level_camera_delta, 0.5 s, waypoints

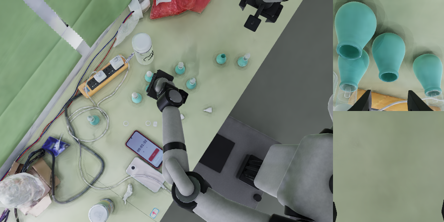R 321 970 470, 1 100 0, -88 0 47, 89. L -51 1068 221, -35 92 15, -39 0 -92, 30. Camera 1157, 0 99 12, 100 0 0

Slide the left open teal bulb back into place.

R500500500 L488531506500500500502
